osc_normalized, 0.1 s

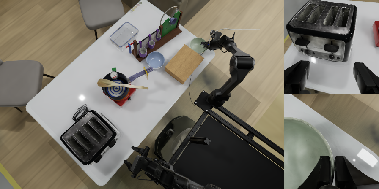R 265 -575 47, 35 -18 -92, -82 -54 -20, 3. L 204 334 240, 82 21 -53, 20 -98 -9, 60. Camera 216 227 1154, 16 -19 -97, -77 -64 0

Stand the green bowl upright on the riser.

[0.000, 0.000, 0.000, 0.000, 0.000, 0.000, 1.00, 0.000, 0.000, 0.000, 0.000, 0.000, 0.000, -0.40]
